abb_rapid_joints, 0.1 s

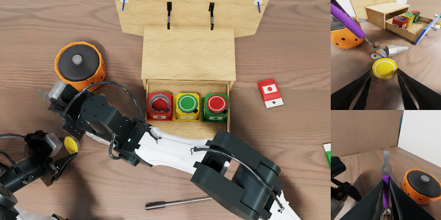R joints 61 128 83 30 -2 -1, 310 302 157, 45 85 -26, 88 -47 1, 14. L joints 49 101 33 -33 59 103, 230 302 50, 60 -62 -50, -72 -70 0, 51. Camera 11 34 915, 35 2 -94, 1 -100 -2
T_ROB_R: MoveAbsJ [61.3,128.3,82.9,30.2,-1.8,-0.8], vmax, fine, tool0;
T_ROB_R: g_MoveTo 13.6;
T_ROB_L: MoveAbsJ [49.3,101.4,33.0,-33.0,58.9,103.2], vmax, fine, tool0;
T_ROB_L: g_MoveTo 51.2;

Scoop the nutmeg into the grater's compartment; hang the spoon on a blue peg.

T_ROB_R: MoveAbsJ [61.3,128.2,79.4,35.8,-1.4,-0.5], vmax, fine, tool0;
T_ROB_R: g_MoveTo 0.0;
T_ROB_L: g_MoveTo 47.2;
